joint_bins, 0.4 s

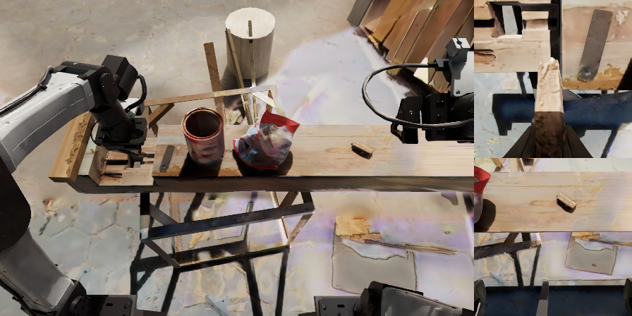R joints -12 77 98 -84 -5 -11, 272 -341 318, 46 -1 -89, 0 -100 1, 98. L joints -12 107 87 -66 -1 -13, 355 229 114, 6 1 -100, 1 -100 -1, 20. Camera -10 -30 703, 50 1 -87, 0 -100 -1

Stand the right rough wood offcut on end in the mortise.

128 128 128 128 128 128 255 148 184 186 104 130 145 0
